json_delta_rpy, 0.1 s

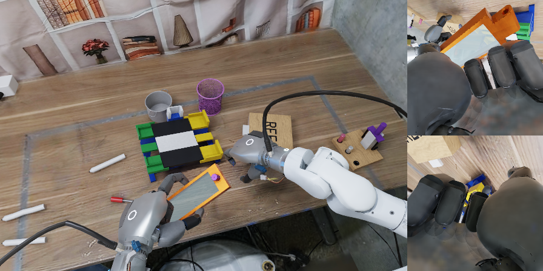R 407 -114 101, 6 1 -100, -97 -22 -6, 38, tips -37 -146 229, -32 -190 229, -10 -145 131, 11 -149 125, 27 -153 115. L 298 45 255, 23 -74 -63, 97 23 8, 56, tips -35 133 238, -35 201 238, -4 146 139, 19 148 135, 33 153 123. Camera 48 86 875, 53 -15 -83, -27 -96 0

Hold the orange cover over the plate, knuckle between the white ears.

{"right": {"grip": 0.42}, "left": {"position": {"x": 7.6, "y": -7.1, "z": 3.8}, "rotation": {"roll": -2.0, "pitch": -0.7, "yaw": 0.9}, "grip": 0.14}}
